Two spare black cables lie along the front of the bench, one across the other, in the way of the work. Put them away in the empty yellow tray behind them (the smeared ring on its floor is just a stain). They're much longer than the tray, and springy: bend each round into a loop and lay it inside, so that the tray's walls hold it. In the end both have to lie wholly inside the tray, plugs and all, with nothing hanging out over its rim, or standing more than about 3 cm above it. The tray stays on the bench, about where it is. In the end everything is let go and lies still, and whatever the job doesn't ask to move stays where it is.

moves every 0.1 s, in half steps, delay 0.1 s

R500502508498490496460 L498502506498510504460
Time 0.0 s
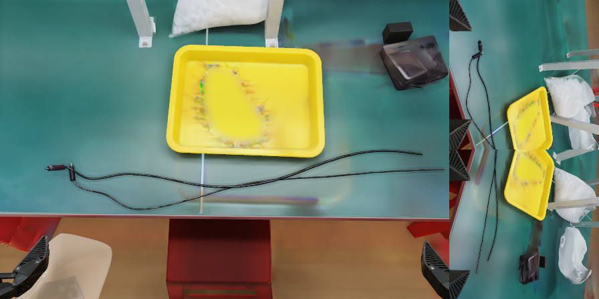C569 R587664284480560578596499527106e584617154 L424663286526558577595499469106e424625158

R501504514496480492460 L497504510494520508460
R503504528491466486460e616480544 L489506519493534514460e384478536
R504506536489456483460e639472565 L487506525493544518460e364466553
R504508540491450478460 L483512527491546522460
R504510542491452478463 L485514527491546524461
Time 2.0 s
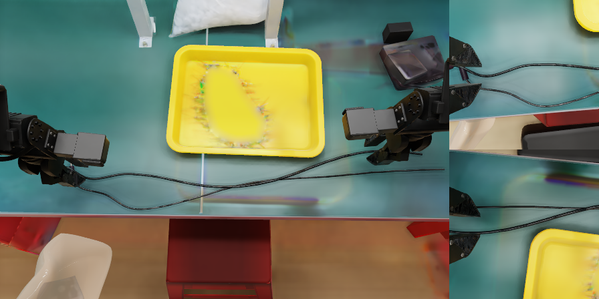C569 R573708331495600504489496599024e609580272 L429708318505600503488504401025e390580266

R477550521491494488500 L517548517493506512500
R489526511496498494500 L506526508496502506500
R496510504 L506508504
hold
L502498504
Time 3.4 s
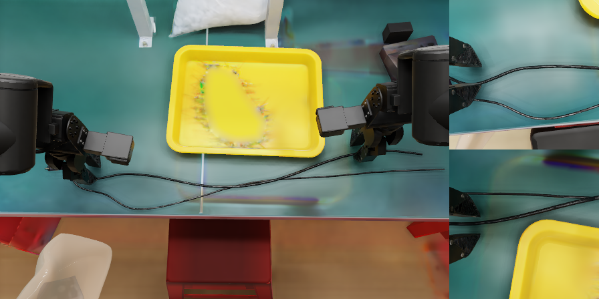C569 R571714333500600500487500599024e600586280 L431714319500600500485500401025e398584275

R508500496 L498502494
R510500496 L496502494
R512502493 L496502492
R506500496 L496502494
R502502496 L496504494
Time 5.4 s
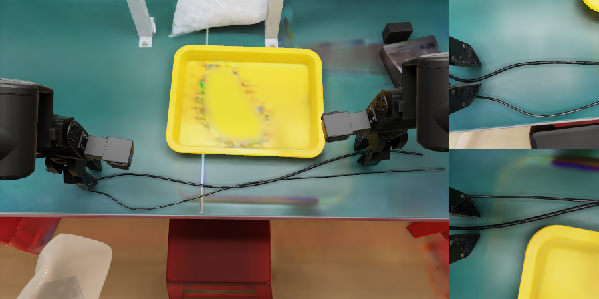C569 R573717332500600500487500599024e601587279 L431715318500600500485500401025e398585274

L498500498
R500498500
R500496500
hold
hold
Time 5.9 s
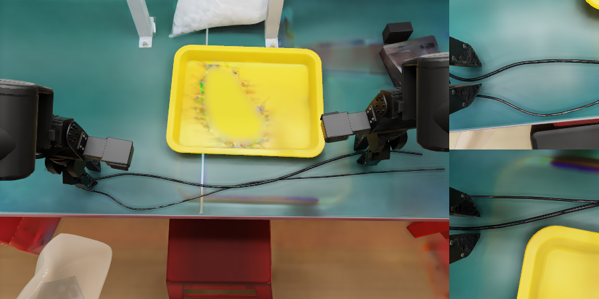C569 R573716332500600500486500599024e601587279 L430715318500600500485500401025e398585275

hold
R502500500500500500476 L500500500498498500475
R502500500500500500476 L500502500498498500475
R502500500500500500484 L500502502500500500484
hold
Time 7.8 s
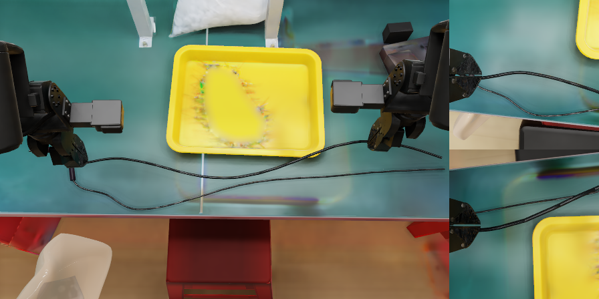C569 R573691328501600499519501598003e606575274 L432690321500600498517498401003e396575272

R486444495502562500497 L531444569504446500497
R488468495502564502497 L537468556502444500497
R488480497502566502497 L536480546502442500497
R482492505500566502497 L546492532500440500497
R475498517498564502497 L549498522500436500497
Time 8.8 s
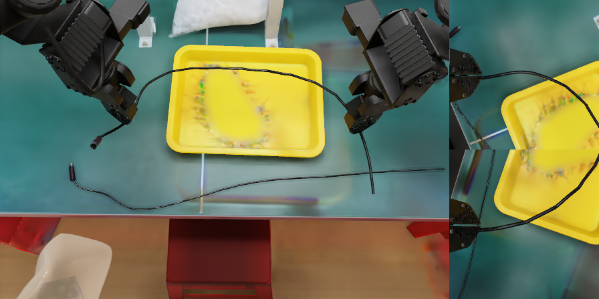C569 R559683333499600500599501517003e600582279 L458682338503600501596498472003e414584285

R448528507498564498497 L564528501496430504497
R442528503498564498497 L566524497496436502497
R440528503498562500497 L566518497496438502497
R440528505498562502497 L564514499498438502497
R440528505498564502497 L570510501500438500497e516552503
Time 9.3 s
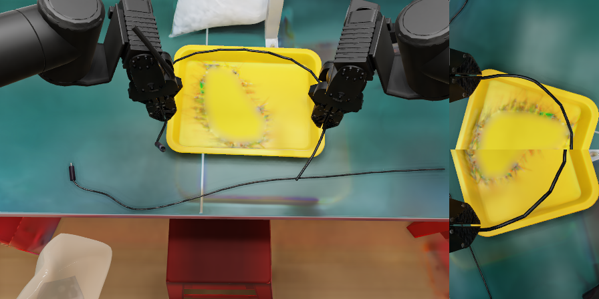C569 R546689337500600501590501457003e596588281 L474686340500600500594500535003e419589287

R438528507498562500497e470562509 L564516501500438498497e522564501
R438526509498562500497e462570510 L566524499498436494497
R438532505498564504497 L562528503498436498497
R448532503498564504497 L560530507498438500497
R464532498498556502497 L552532507498446498497
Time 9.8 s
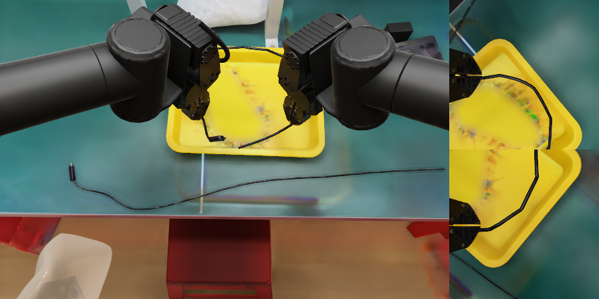C569 R534696341501600502550501414003e588600284 L489692342500600500558500581003e428601288

R474532493496548502497 L545530510498454498497e564558495
R484528493496536502497e474552491 L533526510500466498497e554552491
R488524493498526502497e481548489 L530526503498474498497
R490516493498514502497 L512514503498486500497
R492506492 L506502502
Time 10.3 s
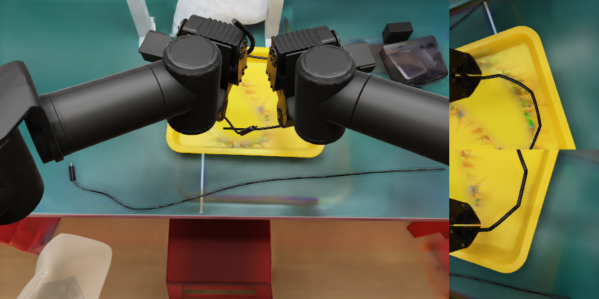C569 R531702340500600501523501403003e582610283 L497698344501600500533500594003e440611287

R496500498
hold
R496500498
R496500498
R496500498
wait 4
R500514498 L498514500
R498526496498498502497 L496528500
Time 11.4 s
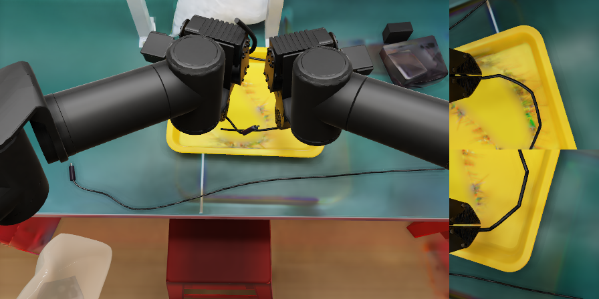C569 R531702340500600500523500403003e580613282 L497698345501600500533500594003e441612287

R498540496 L496546498
R498548496e485546483 L498554496e517548479
R498550496e483554479 L498560494e521554475
R495552488 L503564488
R502532494498492500497 L498544494500510500497
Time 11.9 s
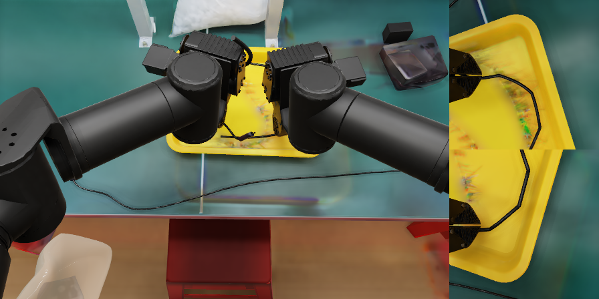C569 R530713340499600500524500403003e578619280 L495710345501600500533500594003e443619284

R508516502500482500497 L488526499500522502497
R514506505502476500497e511510489 L476516501500528502497
R520502509502474500497e515508489 L470510501500530502497e476508493
R514502501498482500497 L474506503500524502497e480510493
R512500503500486500497 L490506497498516500497
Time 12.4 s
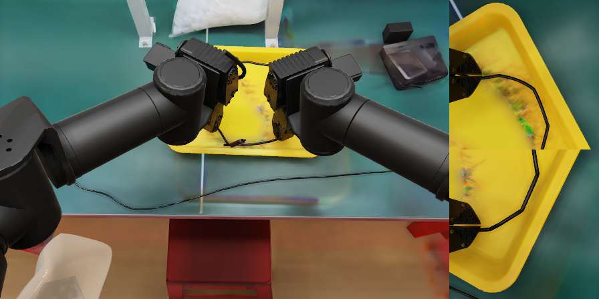C569 R532715340499600499543500410003e580622278 L492714345500600500555499584003e441621283

R506498504502492500497 L494504496500508500497
R506500504 L494502498
hold
hold
hold
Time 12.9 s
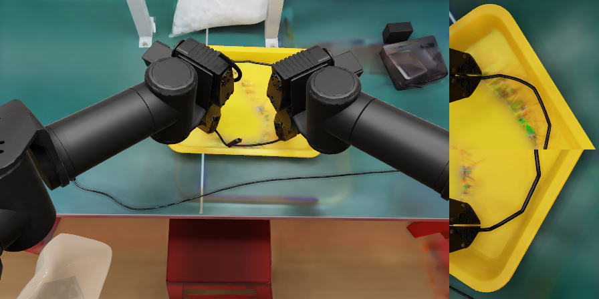C569 R533715340499600500545500411003e581621278 L491714345501600500556499583003e439621282

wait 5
R504498502500496500523 L496502498498516500531
R506496504500494498523 L492502496498532500531
R506480504500492498519 L484482503500528502525
R504462502500492498507 L482464507500520502510
R508438502500488500500 L486438505500518500500
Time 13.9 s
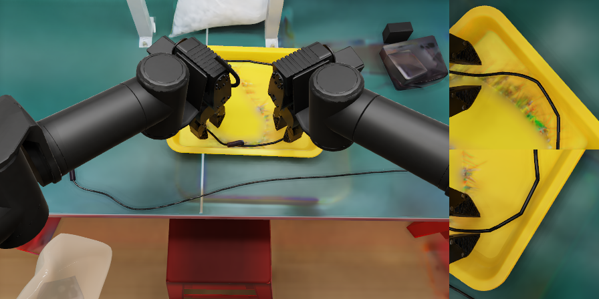C569 R534712341500600500550500413024e584618278 L490711344500600499571500570032e435618283

R510424501500484500500 L484422505502518500500
R550418498500466502500 L446414503502534500500
R582418492500450502500 L412414498502550498500
R606438491500444498500 L386432498502556500500
R591456485500438500500 L393452491502562500500
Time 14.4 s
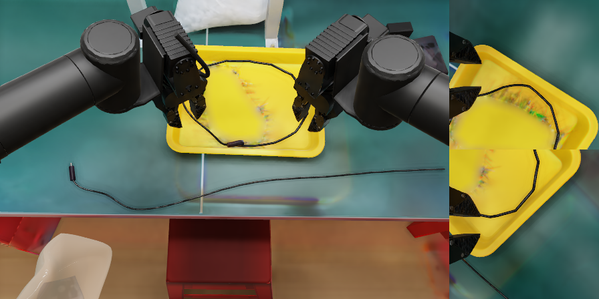C569 R550693339500600499581500441024e597608276 L472693342501600499594500534033e420608283

R569480481500434500500 L419478480502564500500
R557492483502436498500 L433492475500560502500
R537500478500436500500 L450498464500562502500e482466501
R533500478500436500500 L456498462500562502500e480466499
R531500478500436498500e497470510 L456496458500562502500
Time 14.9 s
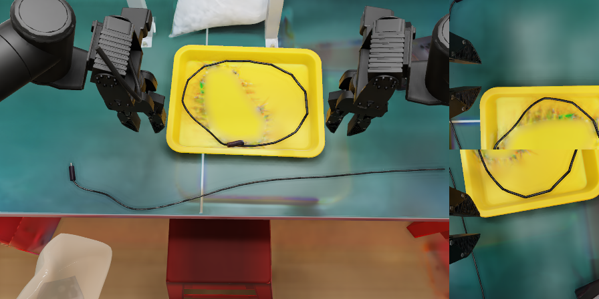C569 R560692334500600500600500492024e604601274 L459691334500600499598500482033e411601281

R527500479498436498500e495472512 L466496456500560500500
R527500481500434498500 L470496457502560500500
R519500479500434500500 L476494459502562498500
R515500479498434500500 L478498459500562498500e469480484
R515502479498436500500 L478500463500562498500e465466482
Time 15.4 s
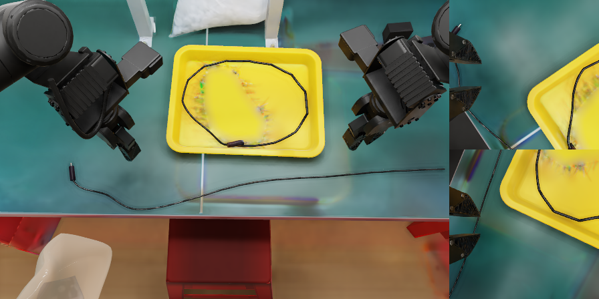C569 R567693329501600500587499550024e605596275 L451693322500600499573499432033e405598278

R515510479500434502500e525464487 L470506465502564500500
R517516477500432502500e533450482 L470514461500564500500
R527522475500428498500 L472522457498564502500
R527528471498428496500 L470528457500564502500e469450478
R525538471498432496500 L468536462500562502500e473458477
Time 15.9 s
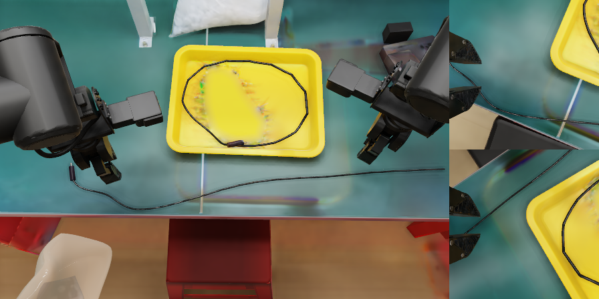C569 R571697325500600500542500591024e610590271 L445697314501600500523500403033e396590273

R525544475498436498500 L464540464498560502500
R521548479498444498500 L475544471498554502500
R517550483498452498500 L477548479498548502500
R509548488498466500500 L485546487498534500500
R510546494498478498500 L488542493500520502500
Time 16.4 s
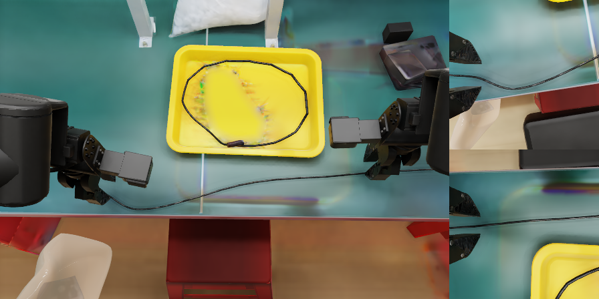C569 R575710321500600500494500600024e613588268 L440709308500600500476500403033e393586270

R504528496498490498500 L494524498500510502500
R502512494 L498510498
L496502504
hold
hold
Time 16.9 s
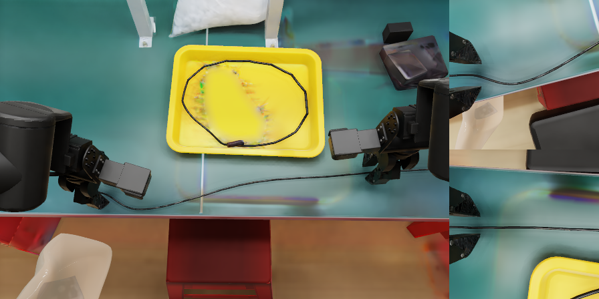C569 R575712321501600499491501600024e612590269 L440711308499600500473500404033e394587271

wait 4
R498512500 L498510500500498500491
R498524498 L496522498502498500491
R498522496 L498520498500498498493
R498514498 L500514500
R498508502 L500508504
R496506502 L504506502
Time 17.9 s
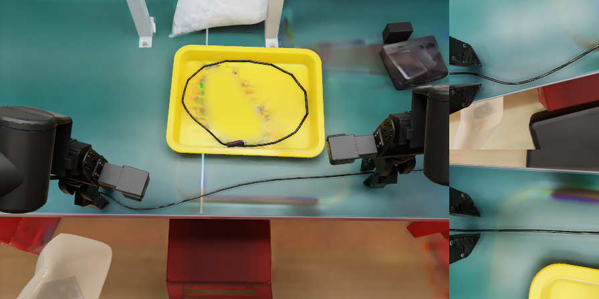C569 R575716320501600499491501600024e611592270 L438716307499600499474499403025e394589271

R496502502 L504502504
L504498504
L504496506
L504496506
L504496506
L504496504
L502498504
hold
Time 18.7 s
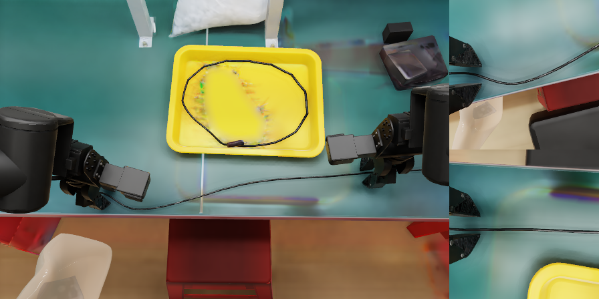C569 R575717320501600499491501600024e611592270 L439716307500600499474499403025e394590271

R500500500502500502475 L500500502502500500475
R500500500502500502475 L500500500502500500475
R504502500500500500483 L500500498500500500484
R504502500
R504502500
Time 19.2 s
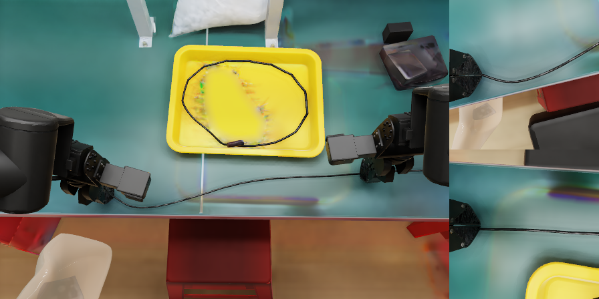C569 R574716320500600500491500600002e612592270 L439716308500600500474500403002e394589271

R504502500
R504502500
R504502500
R504502500
R504502500
R504480500 L500478502
R504458500502502498498 L500456504500498502498
R500410510502514498498 L503414518500482502498
R495378514502524500498 L507384528500470500498
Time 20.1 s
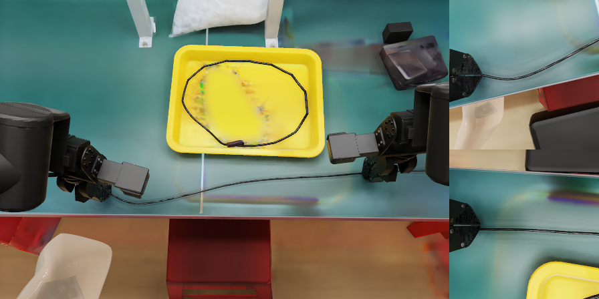C569 R575706319501600498498502600002e613588269 L438705308499600498483498401002e394586271

R490374531504536502498 L515382555504454498498
R488392531504546502498 L517398565504440500498
R488420531504556500498 L520424583504436500498
R488440531504562500498 L529444597504436500498
R487460529504562500498 L528468585502436500498
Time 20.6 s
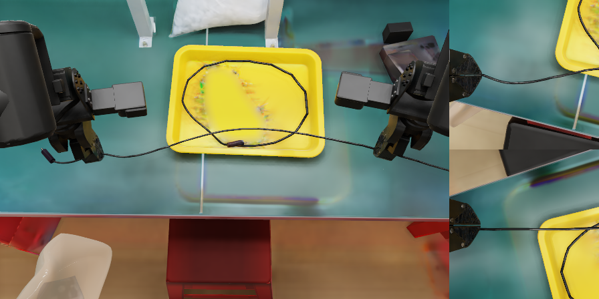C569 R573686324501600499540500592002e612584269 L441685324499600499532500405002e398583274

R487474527502564502498 L534480570502436498498
R479488523500566502498 L538492542500434498498
R473496523500566502498 L543498526500434498498e558550531
R463500520500570502498e465502528 L553504511498434496498e551526525
R459500520500576502498e475480521 L549502516498428498498
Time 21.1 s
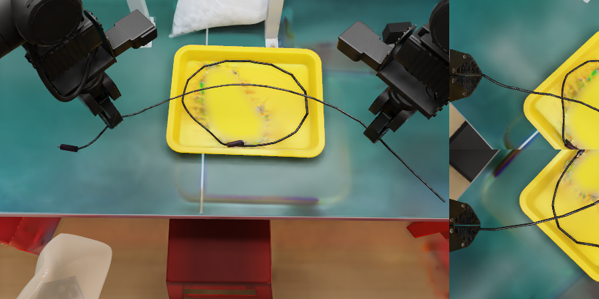C569 R565683328498600500583501556002e605591276 L452682335501600500578500438002e411592283

R459498528500584498498e479480517 L559504517498420500498e529496515
R459498528500590494498e485490513 L563510513496412504498e521496511
R455504522498588494498 L563510513496408506498
R453510512498576496498 L562512507494410508498
R446514509498566498498 L560514497494422506498
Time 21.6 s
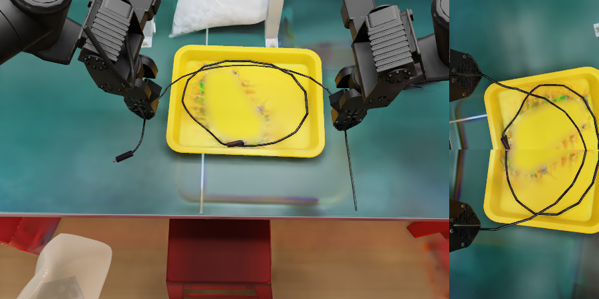C569 R554684334500600501600500495002e601591278 L466682339501600501600499496002e415593285

R442516507500564500498 L564514493496436502498
R442516509500562500498 L564510497498438500498
R442516509500562502498 L568504501500438498498
R442518511500562502498 L566508501500438498498
R440518511500564502498 L564514501498438500498
